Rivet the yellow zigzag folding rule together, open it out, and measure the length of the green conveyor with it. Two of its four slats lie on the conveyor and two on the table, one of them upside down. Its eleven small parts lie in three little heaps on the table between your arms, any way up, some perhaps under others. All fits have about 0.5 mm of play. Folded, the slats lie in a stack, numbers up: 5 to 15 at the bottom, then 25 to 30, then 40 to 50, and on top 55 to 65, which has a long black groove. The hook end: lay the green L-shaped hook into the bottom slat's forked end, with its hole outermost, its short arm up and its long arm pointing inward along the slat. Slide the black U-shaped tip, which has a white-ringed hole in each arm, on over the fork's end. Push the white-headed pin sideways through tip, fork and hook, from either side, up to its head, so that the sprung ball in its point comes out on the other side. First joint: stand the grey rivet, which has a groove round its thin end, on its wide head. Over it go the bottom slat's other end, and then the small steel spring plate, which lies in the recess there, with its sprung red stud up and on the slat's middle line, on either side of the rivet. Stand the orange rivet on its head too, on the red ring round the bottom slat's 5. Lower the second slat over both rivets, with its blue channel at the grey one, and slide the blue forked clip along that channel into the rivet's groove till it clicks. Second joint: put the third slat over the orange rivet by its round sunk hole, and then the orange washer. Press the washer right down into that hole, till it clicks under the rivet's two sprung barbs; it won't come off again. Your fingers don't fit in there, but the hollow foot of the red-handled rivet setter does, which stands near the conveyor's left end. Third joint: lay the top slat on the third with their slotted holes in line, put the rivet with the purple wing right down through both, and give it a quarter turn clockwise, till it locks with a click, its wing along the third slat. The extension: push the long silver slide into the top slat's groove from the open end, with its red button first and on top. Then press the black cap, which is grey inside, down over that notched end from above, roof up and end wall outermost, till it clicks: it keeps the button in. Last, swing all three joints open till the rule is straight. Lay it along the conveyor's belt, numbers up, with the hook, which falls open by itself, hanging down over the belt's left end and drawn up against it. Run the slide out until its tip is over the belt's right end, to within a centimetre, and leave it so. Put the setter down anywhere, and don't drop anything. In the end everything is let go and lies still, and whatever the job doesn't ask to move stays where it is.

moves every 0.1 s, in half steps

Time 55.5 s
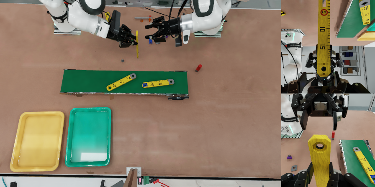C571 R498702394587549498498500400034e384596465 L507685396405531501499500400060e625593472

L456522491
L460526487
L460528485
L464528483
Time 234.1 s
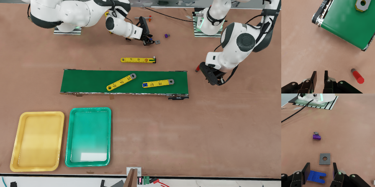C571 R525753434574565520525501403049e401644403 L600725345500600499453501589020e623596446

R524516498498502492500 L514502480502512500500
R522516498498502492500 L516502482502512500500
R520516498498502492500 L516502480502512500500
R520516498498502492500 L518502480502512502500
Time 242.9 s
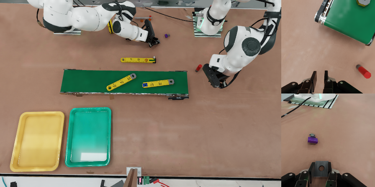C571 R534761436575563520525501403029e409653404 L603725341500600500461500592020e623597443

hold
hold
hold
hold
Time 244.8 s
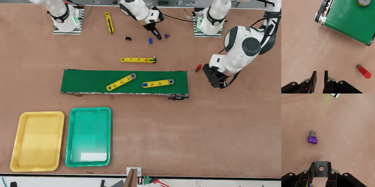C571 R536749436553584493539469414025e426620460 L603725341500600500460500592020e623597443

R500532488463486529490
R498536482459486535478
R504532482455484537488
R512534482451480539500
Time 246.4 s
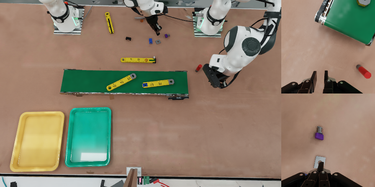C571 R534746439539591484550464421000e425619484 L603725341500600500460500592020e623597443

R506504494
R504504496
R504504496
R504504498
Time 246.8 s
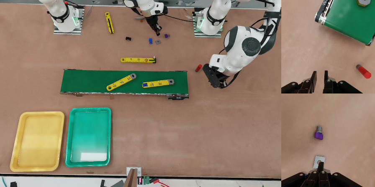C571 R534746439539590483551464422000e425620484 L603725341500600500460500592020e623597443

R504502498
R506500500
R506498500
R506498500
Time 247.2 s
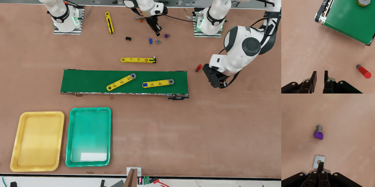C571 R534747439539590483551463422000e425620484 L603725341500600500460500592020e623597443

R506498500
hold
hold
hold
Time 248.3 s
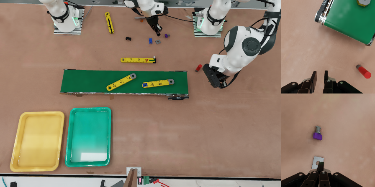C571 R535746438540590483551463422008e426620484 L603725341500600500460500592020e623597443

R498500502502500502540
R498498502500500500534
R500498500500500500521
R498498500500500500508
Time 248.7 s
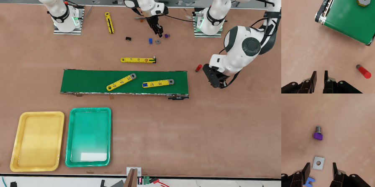C571 R535747439539590483551463422049e426620484 L603725341500600500460500592020e623597443

hold
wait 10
R498500506488490502500
R496502508478480506500
R492504514468472509500
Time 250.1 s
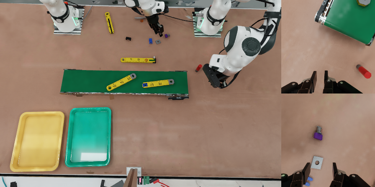C571 R536745439539590480556460428048e425620486 L603725341500600500461500592020e623597443

R490512516464468511500
R488516514460468513500
R490518510458468513500
R492516504458466515500
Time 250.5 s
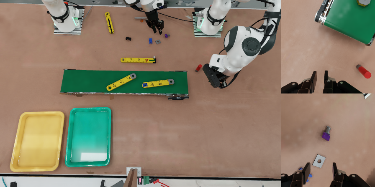C571 R534746442537588471570453446048e424623495 L603725341500600500461500592020e623597443

R494514502458466515500
R494512502458466517500
R494512500458466519500
R494510500456464521500
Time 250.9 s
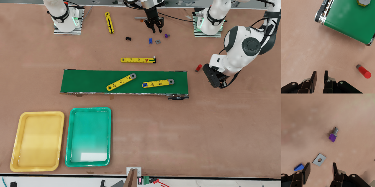C571 R534747444535585460581451467048e423627505 L603725341500600500461500592020e623597443

R494510502456464523500
R494508502456464525500
R496506502458464525500
R500506500458466525500
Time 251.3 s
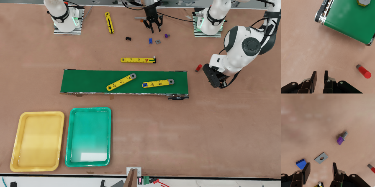C571 R532748446533581452589456487048e422632513 L603725341500600500461500592020e623597443

R502504500458466527500
R504504500458466527500
R508504502459466529500
R508504502459468529500
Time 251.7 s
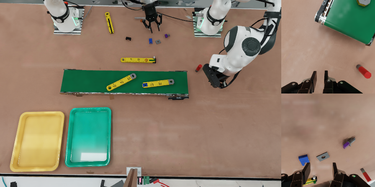C571 R531749448531575442595469511048e420638520 L603725341500600500461500592020e623597443

R510504500459470529500
R510504498459470529500e499546532
R512506498461470529500e500544526
R512510494465474529500
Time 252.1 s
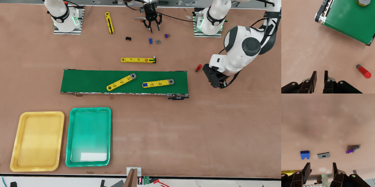C571 R531749449529568433595487528048e419642524 L603725341500600500461500592020e623597443

R512512492468478527500
R514516488474482520500
R516518488482486514500
R516520486488490510500e518528498
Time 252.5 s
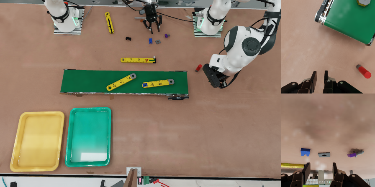C571 R531751448528563428594498535048e419646526 L603725341500600500461500592020e623597443

R516520484492492508500e520522492
R516516486494494506500
R516518486
R516520488
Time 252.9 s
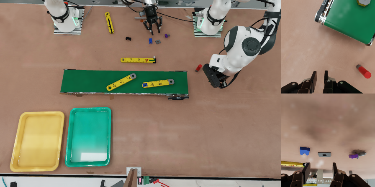C571 R532751446528562427593500536048e421647525 L603725341500600500461500592020e623597443

R514520492
R512520496
R512518498
R512516500e512510494
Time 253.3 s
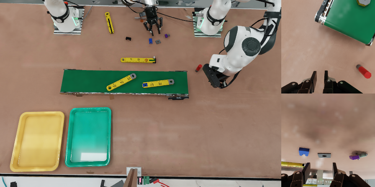C571 R533753445528562427593501536048e422648524 L603725341500600500461500592020e623597443

R510512500
R508508498
R504504498
hold
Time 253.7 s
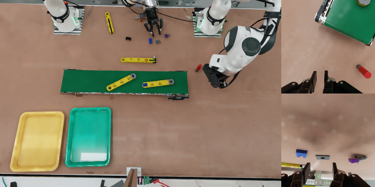C571 R534754444528562426593503538048e423649524 L603725341500600500461500592020e623597443

hold
hold
hold
hold
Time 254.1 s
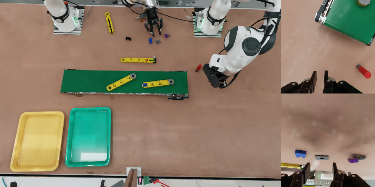C571 R534754445529562427593502538048e423649523 L603725341500600500461500592020e623597443

hold
R500504492
R504510484
R506516478
R507522472502500500500
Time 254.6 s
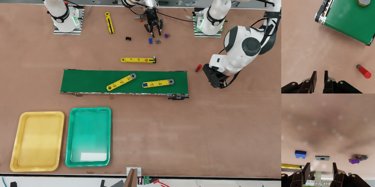C571 R534755443529562427593502538048e424649523 L603725341500600500461500592020e623597443

R508518478
R512516480
R512512484
R512512484
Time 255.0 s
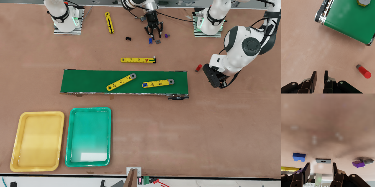C571 R534757440529562427593501537048e426651521 L603725341500600500461500592020e623597443

R510510488
R510510488
R512512488
R510510488
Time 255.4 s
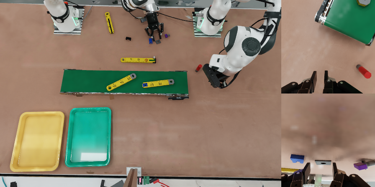C571 R535759438529562427593501537048e427652521 L603725341500600500461500592020e623597443

R510508490
R508506492
R508504494
R508504496
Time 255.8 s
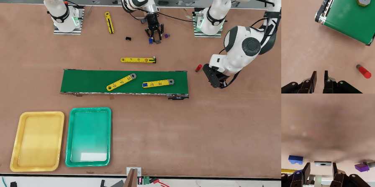C571 R536760437529562427593501538048e428653520 L603725341500600500461500592020e623597443

R506502498
R506502498
R506502498
R506502498
R504502498
R504502498
hold
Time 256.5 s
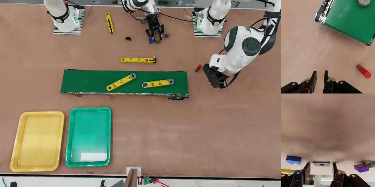C571 R536760437529562427593501538048e428654520 L603725341500600500461500592020e623597443

hold
hold
hold
hold
R498500500500502500460
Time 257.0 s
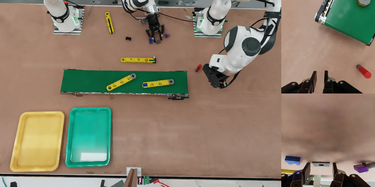C571 R536760437529562427593501538048e428654520 L603725341500600500461500592020e623597443

R498500500500502500460
R498500500500502500460
R494500498500502500466
R494500498500502500466
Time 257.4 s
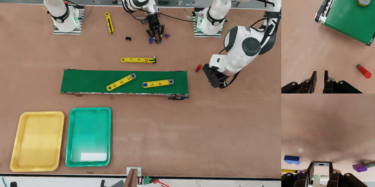C571 R537760437529562427593501538034e428654520 L603725341500600500461500592020e623597443

R494500498500502500466
R494500498
R494500498
R496500498
R496500500
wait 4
R496482502504500500490
R494464504506500500490
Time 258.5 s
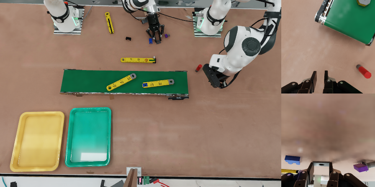C571 R537760437529562427593501537034e428653519 L603725341500600500461500592020e623597443

R484450510522502500490
R474440520538502499490
R465446531554502501490
R457456537564500503490
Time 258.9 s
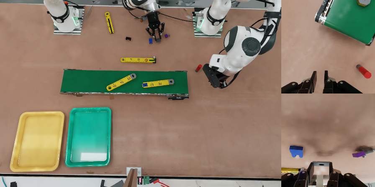C571 R535755437528569434594494533034e428644514 L603725341500600500461500592020e623597443

R455468543568500503490
R457472545570498501490
R459472547568498501490
R463472549566498499490
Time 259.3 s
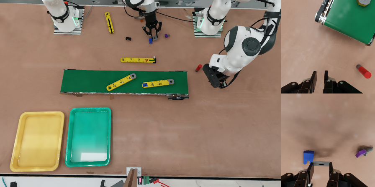C571 R529755441525587457595486526034e427626496 L603725341500600500461500592020e623597443

R465468547564498499490
R469466545560498497490
R471462541558498497490
R471460539556498497490e448446363
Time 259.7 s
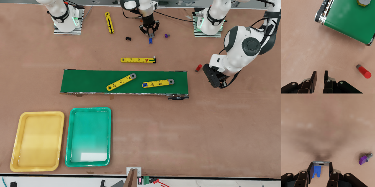C571 R524755446523596486597480517034e424617475 L603725341500600500461500592020e623597443

R471460537556498499490
R471458533554500499490
R472458527552500499490
R472458527552500501490
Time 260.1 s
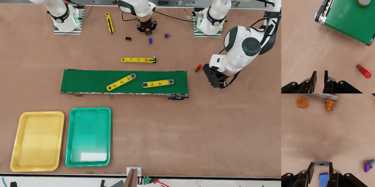C571 R519755451521597514597478506034e419614458 L603725341500600500461500592020e623597443

R473462529550498501490
R475460528550500501490
R480460524550500501490
R484458522550500501490
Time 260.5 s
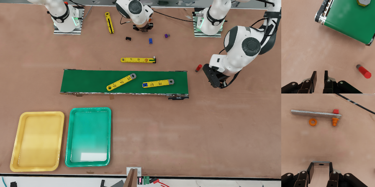C571 R511754456517590540599483497034e416614449 L603725341500600500461500592020e623597443

R490460520550500501490
R494464520552500501490
R498472520552502501490
R500478518552502501490
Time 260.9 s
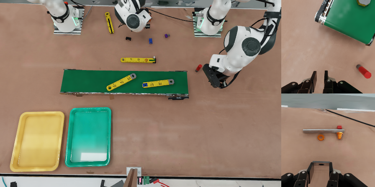C571 R506751459513579559599490491034e413614443 L603725341500600500461500592020e623597443

R504486516550502501490
R504488514550502501490
R508496512546500499490
R510500510542500499490
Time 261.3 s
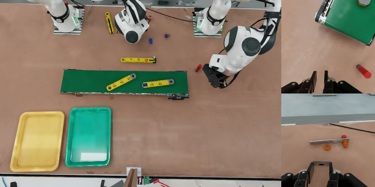C571 R501752464510561579599501487034e415620434 L603725341500600500461500592020e623597443

R518498504528500495490
R524502500518500492490e505538458
R528500495508500490490e501528468
R526498496506498488490
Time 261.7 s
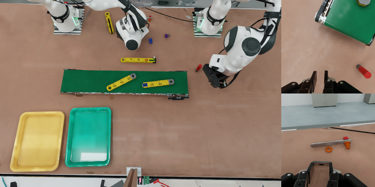C571 R501755465510553584599504486034e417626429 L603725341500600500461500592020e623597443

R524500490502498490490
R522500486500498490490
R520504486498498490490
R520506484498498488490
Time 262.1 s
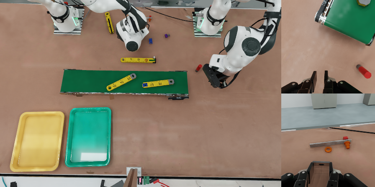C571 R501756466510551585599504485034e418628427 L603725341500600500461500592020e623597443

R520504484498498488490
R520502484498498488490
R522498484498498490490
R522494482498498490490
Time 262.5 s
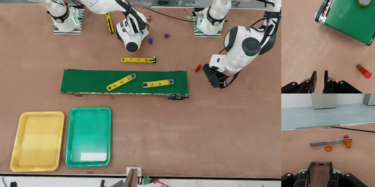C571 R501758466510551585599504486034e418629427 L603725341500600500461500592020e623597443

R522492482496498490490
R522492482496498490490
R518492486496498490490
R510496490498498494490
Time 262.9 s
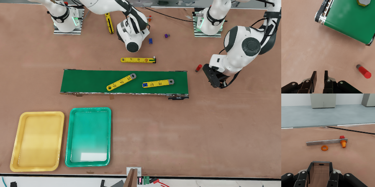C571 R504756464512551585599500485034e418629426 L603725341500600500461500592020e623597443

R502500496
R496504498
R496504500
R496504502
